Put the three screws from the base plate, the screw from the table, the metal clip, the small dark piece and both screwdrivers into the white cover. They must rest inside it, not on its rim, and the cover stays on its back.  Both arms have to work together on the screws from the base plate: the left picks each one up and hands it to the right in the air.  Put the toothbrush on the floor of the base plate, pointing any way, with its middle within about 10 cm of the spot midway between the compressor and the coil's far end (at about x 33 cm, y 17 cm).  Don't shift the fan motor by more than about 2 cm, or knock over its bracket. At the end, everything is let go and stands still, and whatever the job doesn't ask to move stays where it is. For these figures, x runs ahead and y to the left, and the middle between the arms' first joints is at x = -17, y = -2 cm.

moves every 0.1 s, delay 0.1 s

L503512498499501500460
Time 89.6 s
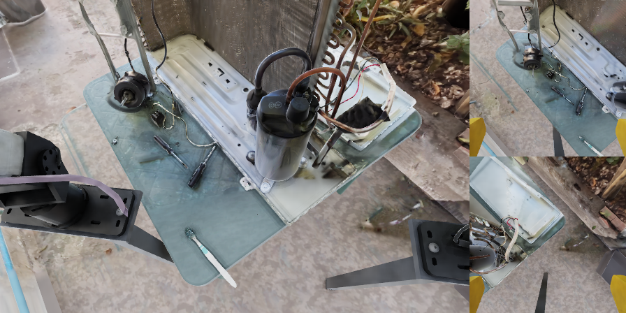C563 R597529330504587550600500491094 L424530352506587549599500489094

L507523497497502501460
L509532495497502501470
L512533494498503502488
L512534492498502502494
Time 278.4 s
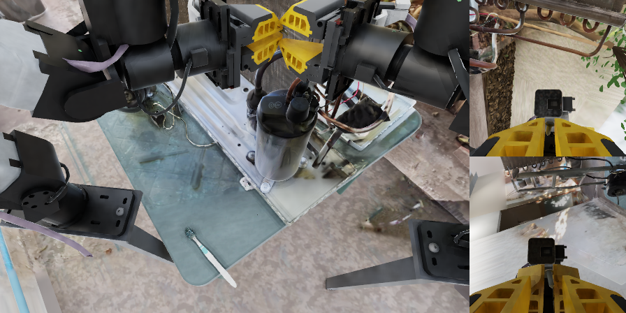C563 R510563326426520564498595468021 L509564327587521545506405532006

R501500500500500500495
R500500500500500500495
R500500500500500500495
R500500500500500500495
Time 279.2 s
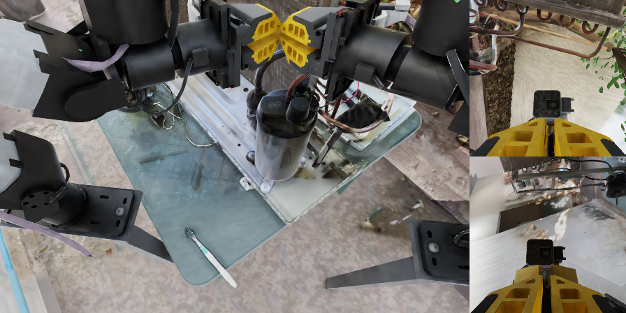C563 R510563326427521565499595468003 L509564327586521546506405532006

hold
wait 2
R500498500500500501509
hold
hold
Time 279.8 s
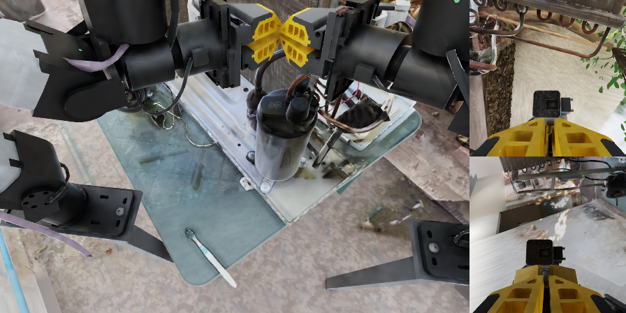C563 R510563326427521565499595468003 L509564327586521546506405532006

hold
hold
L500500499500501499514
L500500499500501499514
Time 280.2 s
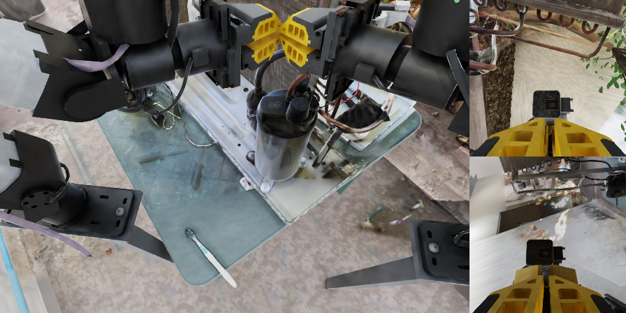C563 R510563326427521565498595468003 L509564327586521546506405532009

L499501499500500500507
R500503500 L498502501
R500503500 L499502501
R500503500 L499502501
R508501494 L487501498
R516500488 L476500494
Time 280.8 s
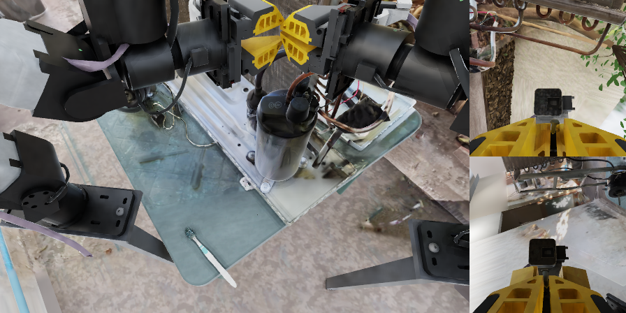C563 R510562326426519565497595468003 L509563326587520545506405532019

R530504488501497496500 L473507502502503505500
R541514492501495491500 L478513514504506509500
R537521495501494489500 L484519518504507512500
R533523497503490487500 L490521519505511513482
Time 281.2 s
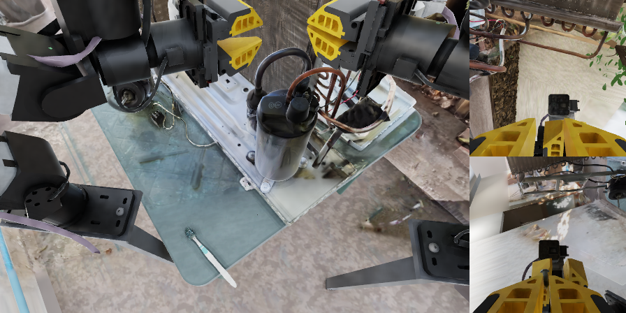C563 R521560325427520565499595470003 L501567329587526543513406531019

R531527500503486486500 L494520523507513513482
R530529500503486486500 L497515525508512511500
R527529499504483485500 L498513526509513511500
R527529499504482485500 L496515529509514512500
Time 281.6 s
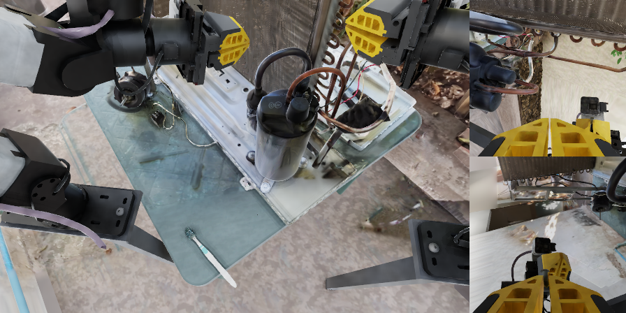C563 R532564328426527562511595472003 L498575335586537535528408527000

R524522501506483487500 L496513528509513511500
R523513504510482488500 L495513529511513511500
R525511507511482488500 L493515531511514512500
R523511506511484489500 L492514530511512511500
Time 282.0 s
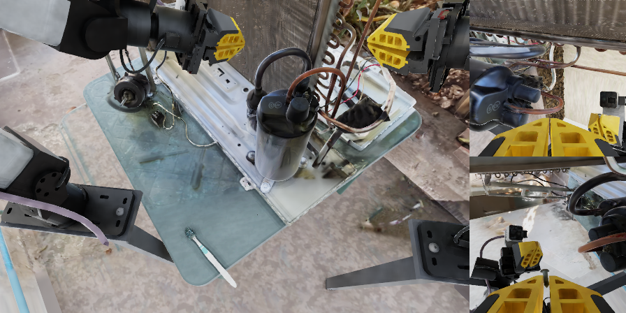C563 R542573331424538553526592471003 L496582343584548526544413520000

R524511507513483488500 L491515531512512511500
R526513509513483487500 L490517533512513512500
R524512510513485488500 L490515532511511511500
R525513511515485488500 L489516532512511511500
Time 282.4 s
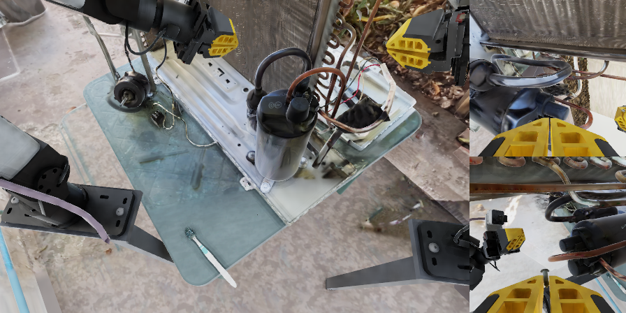C563 R552579334423546544539589477003 L493590351579559519558419510000

R527516513514485488500 L487517533511512512500
R528518513513486489500 L486519533510511512500
R528520514513486488500 L485520533511511512500
R529522514513485488500 L483522534511511513500
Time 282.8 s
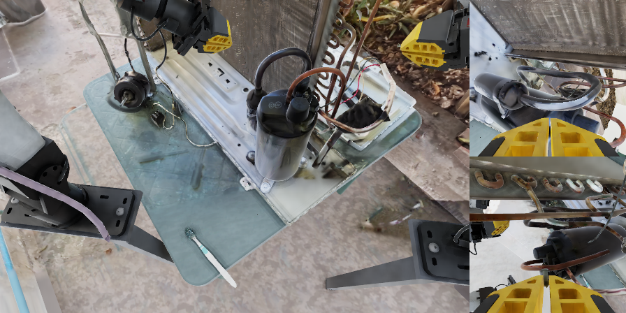C563 R560585339423552538551585487003 L489596359573567513568427498000

R528522514512486488500 L482522534511510514500
R529526514511487487500 L480524534511510515500
R530528514510487486500 L478524534511510515500
R529529512508488487500 L478524532510509515500
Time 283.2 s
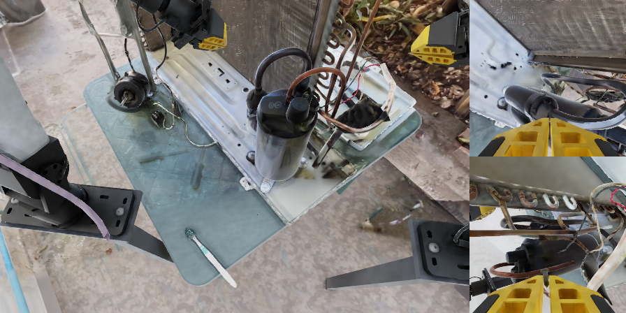C563 R569592344425557533561579501003 L486603367566575510575436485000

R529532512507488487500 L476525532510509516500
R528533512507488487500 L475527532510510517500
R526532510506489488500 L475526531509509516500
R526534509505489488500 L473528530509509517500
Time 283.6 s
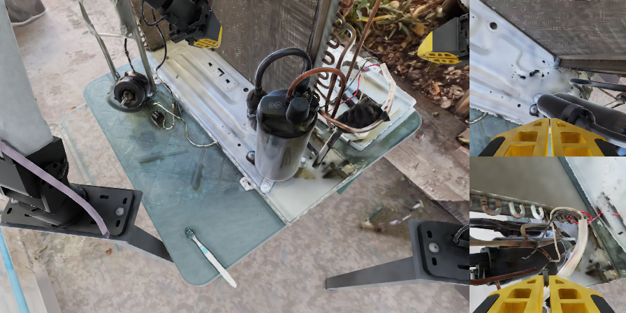C563 R578600351429564530570570514003 L481611374556582509581448472000

R526536509504489488500 L471529530508510518500
R523534507503490489500 L472526528507509516500
R521536506503489488500 L469528529508509517500
R521537507503489487500 L467530530508510519500
